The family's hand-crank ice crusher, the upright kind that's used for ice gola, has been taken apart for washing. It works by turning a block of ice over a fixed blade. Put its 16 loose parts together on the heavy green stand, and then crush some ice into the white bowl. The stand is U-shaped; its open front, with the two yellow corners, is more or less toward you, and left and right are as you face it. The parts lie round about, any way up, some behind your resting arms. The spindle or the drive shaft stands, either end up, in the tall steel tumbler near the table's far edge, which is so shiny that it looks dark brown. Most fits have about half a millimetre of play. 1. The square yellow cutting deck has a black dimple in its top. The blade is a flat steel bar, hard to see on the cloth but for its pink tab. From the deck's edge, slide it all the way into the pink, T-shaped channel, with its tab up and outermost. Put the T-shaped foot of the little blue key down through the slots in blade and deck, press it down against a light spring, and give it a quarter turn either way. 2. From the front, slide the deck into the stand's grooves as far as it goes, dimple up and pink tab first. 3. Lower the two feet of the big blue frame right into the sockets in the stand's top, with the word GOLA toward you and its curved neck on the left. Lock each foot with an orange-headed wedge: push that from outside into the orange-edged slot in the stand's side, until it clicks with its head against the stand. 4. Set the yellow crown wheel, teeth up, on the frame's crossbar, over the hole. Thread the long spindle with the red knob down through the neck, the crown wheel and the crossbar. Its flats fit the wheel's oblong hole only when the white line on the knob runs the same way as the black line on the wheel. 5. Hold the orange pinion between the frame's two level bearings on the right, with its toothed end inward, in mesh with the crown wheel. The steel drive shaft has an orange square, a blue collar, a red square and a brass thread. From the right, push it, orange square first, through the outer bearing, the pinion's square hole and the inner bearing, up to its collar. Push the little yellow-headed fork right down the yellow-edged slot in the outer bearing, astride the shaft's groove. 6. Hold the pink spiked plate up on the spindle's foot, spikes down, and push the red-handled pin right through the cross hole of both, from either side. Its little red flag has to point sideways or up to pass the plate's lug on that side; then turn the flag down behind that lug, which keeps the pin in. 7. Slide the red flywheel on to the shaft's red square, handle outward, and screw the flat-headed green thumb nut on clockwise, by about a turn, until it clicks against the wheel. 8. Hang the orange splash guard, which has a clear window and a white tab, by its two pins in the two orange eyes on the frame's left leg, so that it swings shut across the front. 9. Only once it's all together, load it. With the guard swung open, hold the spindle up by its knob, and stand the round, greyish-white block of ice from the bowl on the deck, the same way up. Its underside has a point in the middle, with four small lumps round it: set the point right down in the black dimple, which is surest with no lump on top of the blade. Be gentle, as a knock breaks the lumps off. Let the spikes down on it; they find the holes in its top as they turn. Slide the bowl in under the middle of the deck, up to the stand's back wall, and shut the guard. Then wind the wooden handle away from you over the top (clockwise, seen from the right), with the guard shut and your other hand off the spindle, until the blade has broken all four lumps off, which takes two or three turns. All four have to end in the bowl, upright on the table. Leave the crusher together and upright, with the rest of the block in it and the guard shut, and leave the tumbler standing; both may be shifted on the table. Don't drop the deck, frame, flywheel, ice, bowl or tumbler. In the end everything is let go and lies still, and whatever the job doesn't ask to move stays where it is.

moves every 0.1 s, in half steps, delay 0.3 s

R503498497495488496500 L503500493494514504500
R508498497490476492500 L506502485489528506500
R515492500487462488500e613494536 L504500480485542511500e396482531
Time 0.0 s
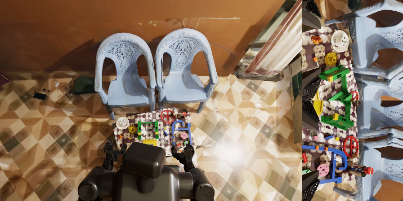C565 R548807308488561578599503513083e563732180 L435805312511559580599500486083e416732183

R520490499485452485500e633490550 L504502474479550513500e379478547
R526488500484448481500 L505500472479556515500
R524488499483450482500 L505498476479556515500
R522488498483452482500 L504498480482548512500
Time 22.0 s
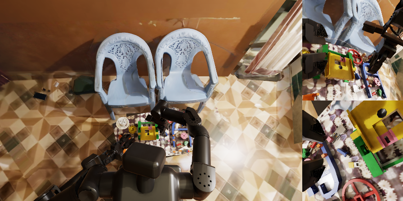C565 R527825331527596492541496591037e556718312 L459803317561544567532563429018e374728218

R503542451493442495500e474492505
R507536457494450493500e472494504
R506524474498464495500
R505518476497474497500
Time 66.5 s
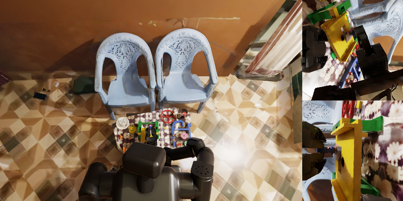C565 R493825341491549587400499490010e570750284 L485834307560534573578499437000e412755210

L502502501
Le493500506
Le493500506
hold
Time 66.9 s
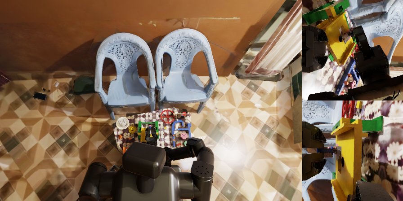C565 R493825341491549587400499490010e570750284 L486835310559534573578500437000e413756212

L496502500
L496502500
hold
L496502498
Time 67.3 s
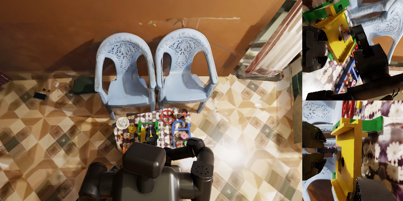C565 R493825341491549587400499490010e570750284 L487834310560534573578499437000e413756212

L496502498
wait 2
L497500501
R498500499 L498500504
R499498497 L498500504
L498500506
R500500496 L498500506
R500500496 L498502506
R500500496 L498502504
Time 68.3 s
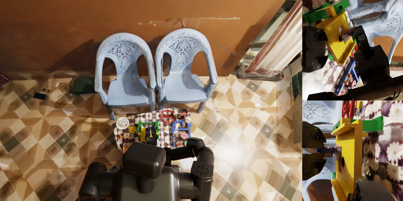C565 R493825341491549587400499490010e570750284 L486835311560534573578499437000e412756213

R500500496 L498500504502502501500
R500500496 Le492500508
R500500496
R500500496
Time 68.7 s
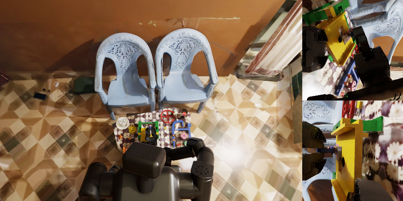C565 R493825341491549587400499490010e570750284 L486835311560534573577500437000e412757213

R500500496
hold
hold
hold
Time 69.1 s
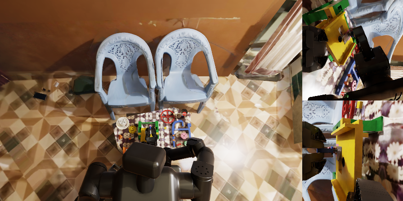C565 R493825341491549587400499490010e570750284 L486835311560534572577500436000e411757214

hold
R500500496
R498500495
R499502493
R499502491
R499504491
R499504493
R499504493
R499504493
R499504493
R498502495
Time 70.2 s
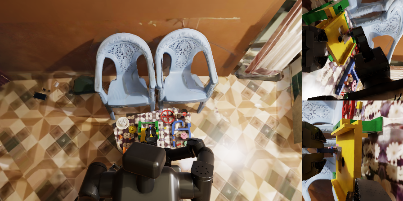C565 R493825341491548587400499490010e570750284 L486835311560534572577500436000e411757214

R498502495
R499502497
R499502497
R499502497
R499502497
R499502497
R499502497
R499502497
R499504497
R499506497
R499510497499498497492
R499512497499496497492
R498512495
R500514496502496496491
R500514496
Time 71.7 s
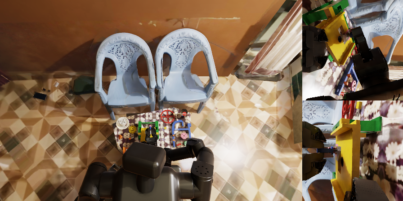C565 R493825341491548587400499490010e570750283 L486835311560534572577500436000e411757214

R502514496
R502512496
R500506496
R500506496
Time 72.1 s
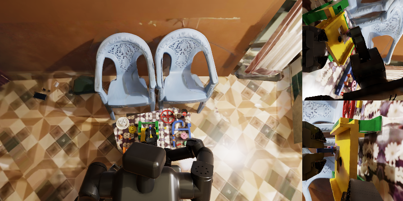C565 R493826341490547588401501489010e569751283 L486835311560534572577500436000e411757214

R502506496
R502506496
R500506496
R500506496
R502506496
R502508496
R502510496
R502510496
R502510496
R502510496
R503504499
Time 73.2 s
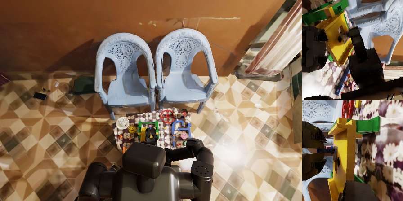C565 R493827341490547588401501488010e569751283 L486835311560534572577500436000e411757214

R503504499
R503504499
R503504499
R503504499
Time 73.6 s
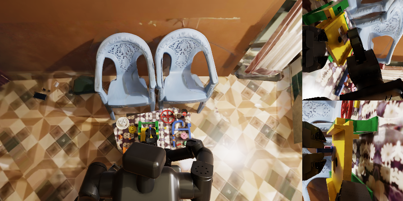C565 R493827340490547587401501488010e569751283 L486835312560534573577500436000e411757214

R503504499
R503504499
R503504499498490499491
R502504501500482500491
R502504501500472500491
R502504501500464500491
R502504501501460498491
R503504499501462498492
R503504499499462497492
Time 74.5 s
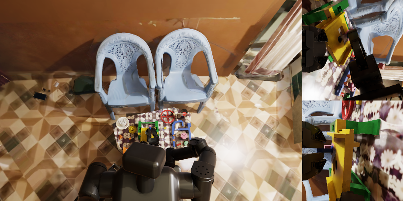C565 R493827341477547585404500474010e575747284 L486835312560534573577500436000e411757214

R503504499499462497492
R503504499501462498492
R503504499501462498492
R503504499501460498492
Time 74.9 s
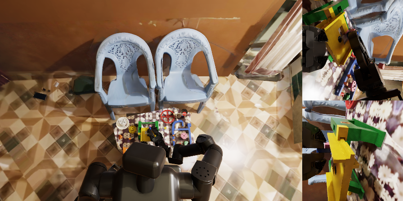C565 R493827341454547576414500449010e583740287 L486835312560534573577500436000e411757214

R503502499501460498492e520478504
R503502499500462500492e514484502
R504502502500464500492
R503502503501462498492
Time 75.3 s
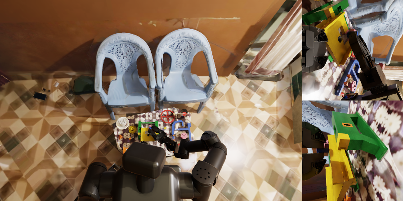C565 R493827341435547560432500427010e587735289 L486835312560534573577500436000e411757214

R503502503501462498492
R502502505503462499492
R504502506503464499492
R503502508503464499492
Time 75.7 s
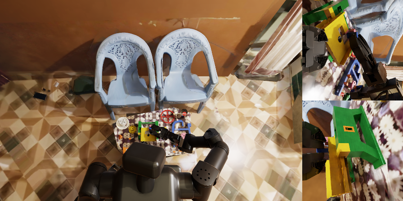C565 R493827340421547540454499411010e589732291 L486835312560534573577500436000e411757214

R503502508503462499492
R503502508503468499492
R503502508503474499492
R503502508500482500492
